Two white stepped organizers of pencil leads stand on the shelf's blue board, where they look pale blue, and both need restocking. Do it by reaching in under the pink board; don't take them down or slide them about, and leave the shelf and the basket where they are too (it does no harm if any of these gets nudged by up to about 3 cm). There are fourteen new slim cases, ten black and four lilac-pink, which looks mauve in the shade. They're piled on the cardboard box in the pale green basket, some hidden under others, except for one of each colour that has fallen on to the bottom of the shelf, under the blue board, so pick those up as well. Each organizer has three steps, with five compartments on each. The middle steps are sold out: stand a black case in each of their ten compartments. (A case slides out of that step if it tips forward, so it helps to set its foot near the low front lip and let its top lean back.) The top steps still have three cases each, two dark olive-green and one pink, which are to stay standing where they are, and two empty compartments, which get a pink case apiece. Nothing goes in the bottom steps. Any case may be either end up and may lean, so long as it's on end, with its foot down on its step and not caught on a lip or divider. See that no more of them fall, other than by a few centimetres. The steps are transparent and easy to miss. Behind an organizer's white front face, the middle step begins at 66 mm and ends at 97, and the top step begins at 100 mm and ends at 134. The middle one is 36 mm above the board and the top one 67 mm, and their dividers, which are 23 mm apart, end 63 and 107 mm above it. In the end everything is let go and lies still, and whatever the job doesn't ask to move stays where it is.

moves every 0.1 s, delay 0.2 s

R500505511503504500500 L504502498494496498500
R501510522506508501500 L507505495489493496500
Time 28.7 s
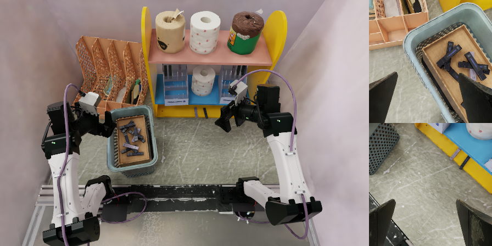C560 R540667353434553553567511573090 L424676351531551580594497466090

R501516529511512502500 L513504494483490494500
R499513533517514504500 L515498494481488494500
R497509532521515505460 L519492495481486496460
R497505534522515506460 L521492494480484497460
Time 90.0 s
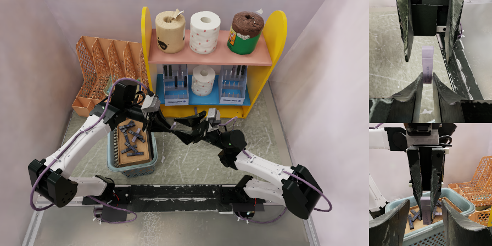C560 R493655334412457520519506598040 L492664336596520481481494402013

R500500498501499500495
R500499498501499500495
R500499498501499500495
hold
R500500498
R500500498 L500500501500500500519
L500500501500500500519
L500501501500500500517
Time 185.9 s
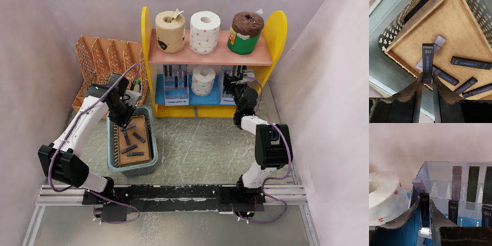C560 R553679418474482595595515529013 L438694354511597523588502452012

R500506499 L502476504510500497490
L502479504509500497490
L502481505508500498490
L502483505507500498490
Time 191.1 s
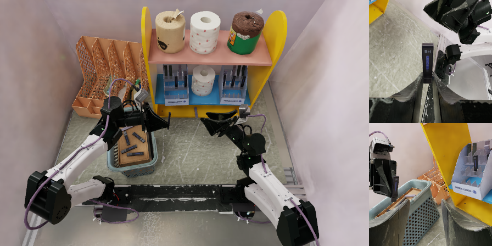C560 R522665350427466559546540579046 L488669345598503520518443420013

R481508469492483502500 L510494484505513491490
R482510472492484501500 L510496484505513492490
R487510479494488500500 L507499486504510494490
R488508488495491499500 L507499486504510495490
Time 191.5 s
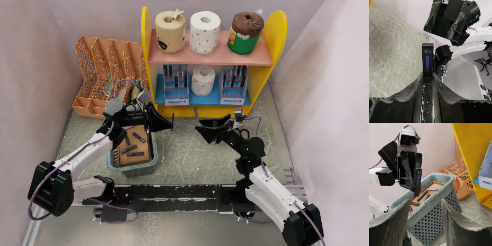C560 R516664341419465548530545584046 L492668343599495510505443418013

R488506495496493498500 L507499486504510495490
R486504498496493498500 L508502487503511495490
R487500499497494498500 L507503488503510496490
R491497498499495499500 L507503489503508497490
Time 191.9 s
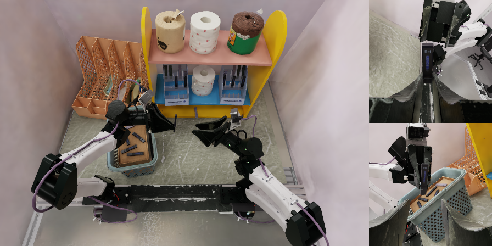C560 R513664338416467543525548584046 L494667341600490501496445417013

R496496495501496500500 L507502489503507498490
R498496493501497500500 L508502490502507498490
R498496493501497501500 L508504492502507499490
R498496493501497501500 L506502494502505499490
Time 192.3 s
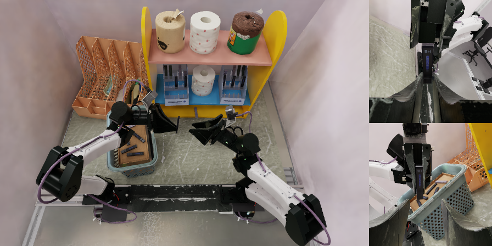C560 R511666339415471543524551583046 L496668340599488495489445417013

R499496494502497501500 L504498494503504499490
R499496494502497501500 L502495494504503498490
R500496495 L501494495504502498490
R500496497 L501495495504502498490
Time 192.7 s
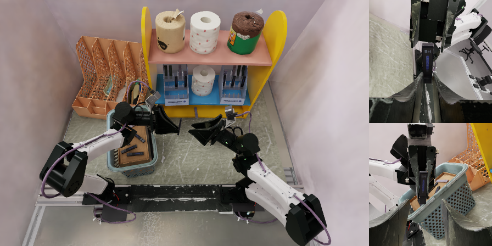C560 R510666339414471542523551583046 L498670339599488492487443419013

R500496498 L501496495504502499490
R501497499 L501496496503502499490
L501497497503501499490
L500497499
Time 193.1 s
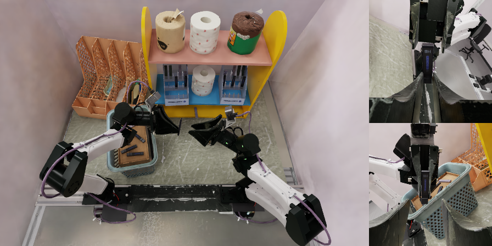C560 R510665338413470540521550584046 L498669339599488491486444418013

hold
hold
hold
hold
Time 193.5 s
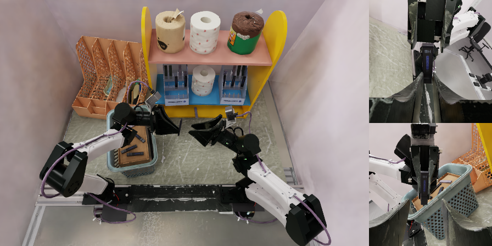C560 R510665337413469539520550584046 L498669338599487490484446417013

R493497504499499499500
R486494506498497498500
R486494507498497498500
R485498507497497498500
R486503507496498498500
R487500505497497498500
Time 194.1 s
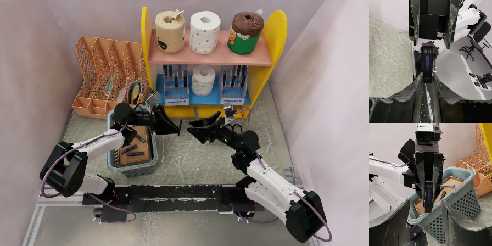C560 R507662339413469537519550585046 L498669338599487490484446417013

R488496505
R490498505
R490500504498498498500
R491501505
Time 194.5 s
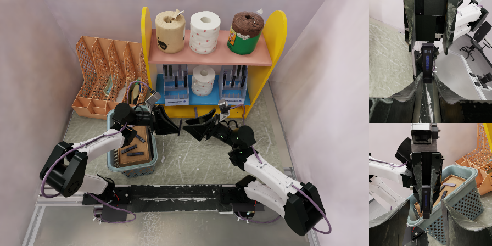C560 R504661340411471536517551584046 L498669338599487490484446417013

R492501506
R492502504
R493504503
R495504503
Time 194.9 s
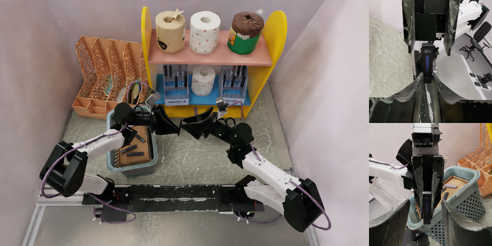C560 R502660341410471534516552584046 L498669338599487490484446417013

R497505504
R497504504
R497504504
R497504504
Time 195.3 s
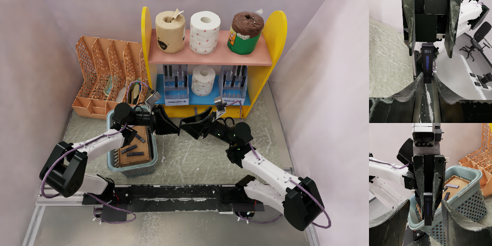C560 R501660341410472533515552584046 L498669338599487490484447417013

R498504504
R499503504
R500502503
R500501502
hold
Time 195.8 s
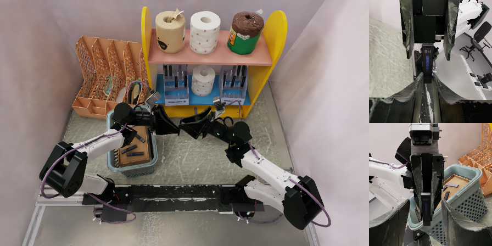C560 R500661341410473534515553583046 L498668338599487490484447417013

hold
hold
hold
hold
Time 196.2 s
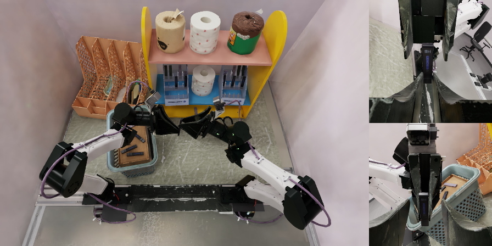C560 R500661342410474535517553583046 L498668338599487490484447417013

R500499499500499500461
R500499499500499500461
R500500499500499500473
R501501500500499500495
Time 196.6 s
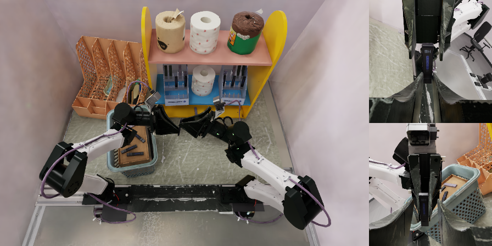C560 R500661342410473535517553583023 L498668338599487490484447417013

R501501500500499500495
R500501500500499500495
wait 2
L500500499499501500519
L500500499499501500519
L500500499499501500517
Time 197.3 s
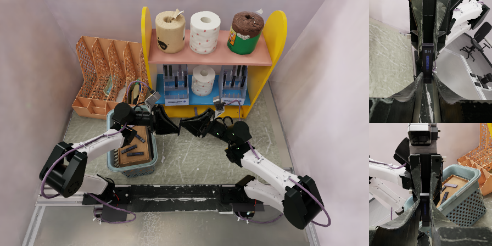C560 R500661342410473534516553583012 L498668338599487490485447417013

hold
R511501497501503501490 L490504501500497501500
R520505495502506502490 L480507504500493501500
R530508502505514501490 L473512504501488503500
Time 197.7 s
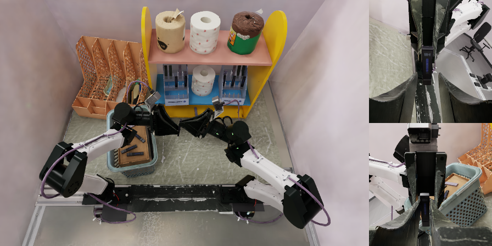C560 R500661341409474533516553584012 L498668338599487490485446417030

R535512510507520499490 L468520504501485506500
R535511524507526496490 L476524501502486509500
R534514534506529494490 L483527502502487511500
R534516541504530492490 L489530503501488513500
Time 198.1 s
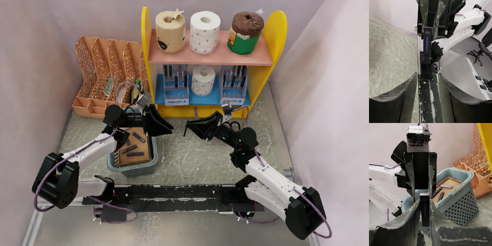C560 R508660340414469540522547585012 L491667338599488499493450414030

R534519545502531491490 L490534504501488515500
R536518547501530491490 L490533504501488516500
R536514546501529491490 L489530502502489516500
R530511537500523493490 L492524503502492513500
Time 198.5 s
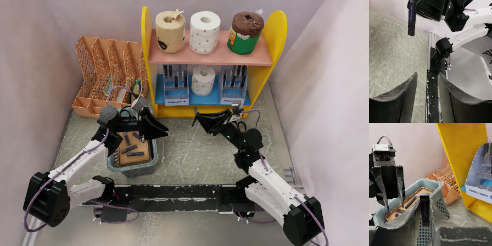C560 R517660350425468558545539580012 L487670337600496508505455411030

R529507536501522493490 L491520502503493513493
R531501537502522493490 L491518501504494514493
R531497535502521494490 L492516499504495513495
R533496537502522494490 L491514497506496514500
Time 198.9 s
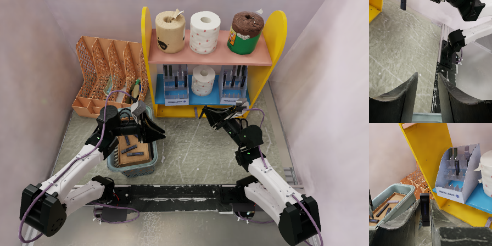C560 R524664361436473572563535569012 L484674337598507516517459411027

R534497537502522493490 L490516496505497515500
R533498535502521493490 L489517496505497515500
R535498536503523493490 L487517495505497517500
R536496535504523492490 L485518493505498519500
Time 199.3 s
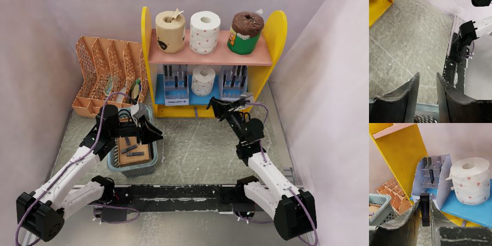C560 R532663372449474582577530557012 L482676336596517522526466410024

R534493532505522493490 L485516494505498518500
R537489532506523492490 L481518493505498520500
R539488532507525491490 L477520492506498523500
R534487526507522492490 L480517492505499520500
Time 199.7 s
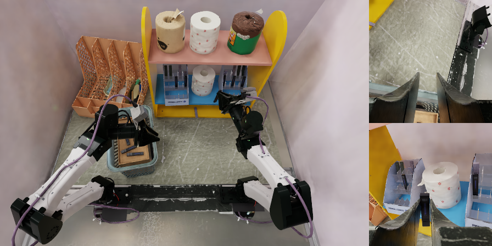C560 R540665382463478590587524542012 L478677335592529526533475409024

R535489527506523491490 L477516491505499522500
R537490527506525489490 L473517490505499525500
R537491531505526488490 L470516489506500528500
R536495532504527488490 L467515489506501530500
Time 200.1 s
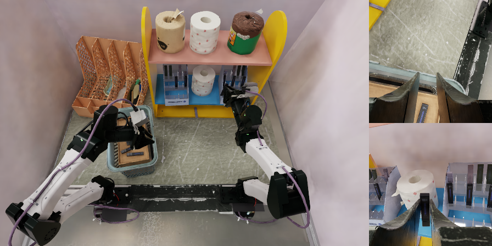C560 R548664391478477595595515526012 L473679333585543530539487409024

R528503532501521490490 L467516489505502531500
R522507530499515493490 L468517490503503530500
R515505522499510496490 L475517493501503525500
R513504517499507498490 L476516494500504525500
